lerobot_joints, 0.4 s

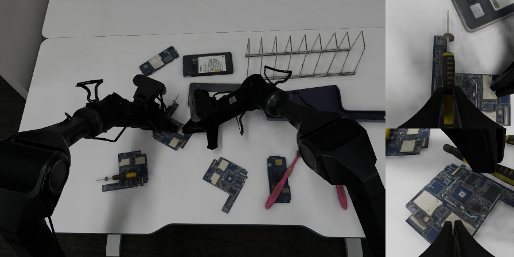R joints 29 148 -106 65 55 -110, 380 100 14, -16 78 -61, 99 16 -5, 3. L joints -12 111 -58 -44 19 53, 400 166 46, 38 -30 -87, -46 -88 10, 8. Camera -4 4 858, 41 9 -91, 4 -100 -8
{"right_j1.pos": 29.1, "right_j2.pos": 148.5, "right_j3.pos": -106.2, "right_j4.pos": 65.0, "right_j5.pos": 54.7, "right_j6.pos": -109.9, "right_grip.pos": 3, "left_j1.pos": -12.4, "left_j2.pos": 111.5, "left_j3.pos": -57.8, "left_j4.pos": -44.3, "left_j5.pos": 19.1, "left_j6.pos": 53.4, "left_grip.pos": 8}

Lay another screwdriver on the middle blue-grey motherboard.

{"right_j1.pos": 29.3, "right_j2.pos": 148.5, "right_j3.pos": -105.2, "right_j4.pos": 63.9, "right_j5.pos": 53.8, "right_j6.pos": -109.3, "right_grip.pos": 2, "left_j1.pos": -12.9, "left_j2.pos": 115.0, "left_j3.pos": -55.9, "left_j4.pos": -57.1, "left_j5.pos": 17.3, "left_j6.pos": 67.6, "left_grip.pos": 2}
